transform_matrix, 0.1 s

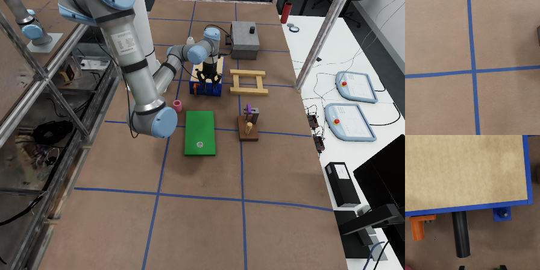R 407 -207 141, 0 -4 -100, 99 -13 1, 42. L 514 795 249, 12 -2 -99, -9 -100 1, 88. Camera 421 -1147 986, -3 58 -82, 100 6 1
right matrix: 0.134 0.991 0.002 0.407 0.990 -0.134 -0.037 -0.207 -0.037 0.007 -0.999 0.141; gripper: 0.042
left matrix: 0.989 -0.085 0.120 0.514 -0.083 -0.996 -0.025 0.795 0.121 0.014 -0.992 0.249; gripper: 0.088

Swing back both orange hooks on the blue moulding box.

right matrix: 0.048 0.999 -0.003 0.320 0.999 -0.048 -0.004 -0.158 -0.004 -0.002 -1.000 0.144
